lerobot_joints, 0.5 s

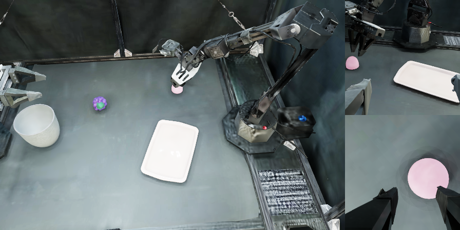R joints -39 -14 53 1 21 -1, 201 -220 66, 31 37 -88, 78 -63 1, 31. L joints 4 -55 73 -2 -18 -4, 24 176 260, 7 -100 -2, -99 -7 10, 67. Camera -524 -150 794, 61 -4 -79, -8 -100 0
{"right_j1.pos": -39.2, "right_j2.pos": -14.0, "right_j3.pos": 52.9, "right_j4.pos": 1.1, "right_j5.pos": 21.1, "right_j6.pos": -0.9, "right_grip.pos": 46, "left_j1.pos": 4.5, "left_j2.pos": -54.8, "left_j3.pos": 73.2, "left_j4.pos": -1.5, "left_j5.pos": -17.8, "left_j6.pos": -3.8, "left_grip.pos": 100}

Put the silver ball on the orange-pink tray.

{"right_j1.pos": -39.5, "right_j2.pos": -14.1, "right_j3.pos": 53.0, "right_j4.pos": 1.8, "right_j5.pos": 21.6, "right_j6.pos": -1.6, "right_grip.pos": 100, "left_j1.pos": 4.5, "left_j2.pos": -54.8, "left_j3.pos": 73.2, "left_j4.pos": -1.5, "left_j5.pos": -17.8, "left_j6.pos": -3.8, "left_grip.pos": 100}
